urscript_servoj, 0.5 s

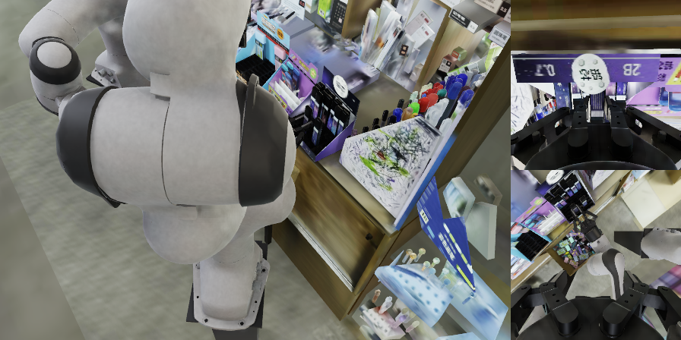R joints -1 -40 0 -134 0 92 44, 184 -102 429, -1 -3 -100, -54 -84 3, 85. L joints -84 94 65 -119 28 148 -3, 361 -116 72, 100 4 6, -4 100 0, 22. Camera -125 -739 925, 27 52 -81, 88 -47 0
servoj([-0.0181, -0.7006, 0.0014, -2.3360, -0.0079, 1.6102, 0.7723]) # right
rq_move(0) # right
servoj([-1.4703, 1.6327, 1.1264, -2.0695, 0.4912, 2.5775, -0.0462]) # left
rq_move(190) # left

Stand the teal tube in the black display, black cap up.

servoj([-1.4338, 1.5907, 1.1165, -2.0244, 0.5744, 2.5435, -0.0950]) # left
rq_move(254) # left
